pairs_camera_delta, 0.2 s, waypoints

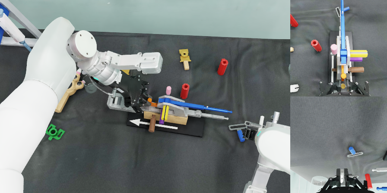R 289 100 912, 17 4 98, -96 -23 17, 8. L 3 10 953, 62 45 64, -17 88 -45, 11. Camera 955, 0 -45 -89

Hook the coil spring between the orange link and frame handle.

R: position x=-28 y=+16 z=-14 rotation rx=+0.4 ry=-1.0 rz=-3.0 grip=-8 | L: position x=+3 y=+1 z=-1 grip=-11
